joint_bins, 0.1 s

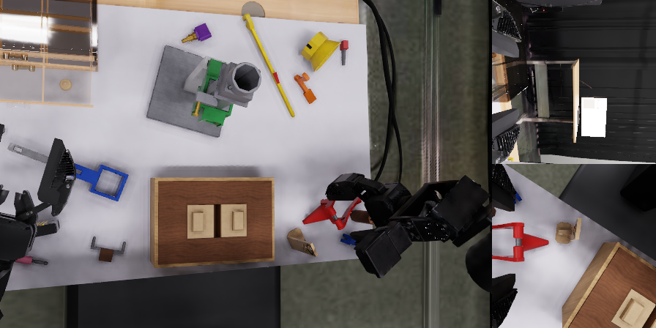R joints 36 -100 -16 -151 -8 29 60, 224 -219 119, -11 17 -98, 84 55 0, 75. L joints 7 92 -61 -122 31 -58 48, 357 291 217, 97 -26 1, -26 -97 1, 63. Camera 292 202 876, 4 -30 -95, -1 -95 30

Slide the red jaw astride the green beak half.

132 125 126 129 127 128 124 232 128 128 128 128 128 128 128 195
